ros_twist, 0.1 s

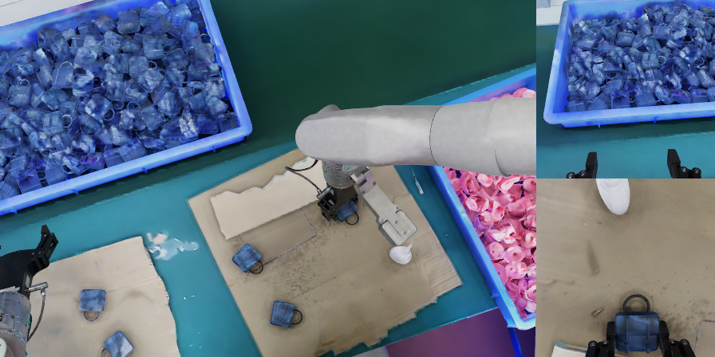R 362 -168 24, -19 -8 -98, -38 93 0, 40. L 431 345 158, 78 -3 -62, -3 -100 1, 70. Camera 159 35 1098, 26 -8 -96, -30 -95 0

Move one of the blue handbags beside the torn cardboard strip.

right_twist: {linear: {x: -0.004, y: 0.005, z: 0.074}, angular: {x: 0.00, y: 0.00, z: -0.05}}
right_gripper: {position: 0.033}
left_twist: {linear: {x: 0.000, y: 0.000, z: 0.000}, angular: {x: 0.00, y: 0.00, z: 0.00}}
left_gripper: {position: 0.070}
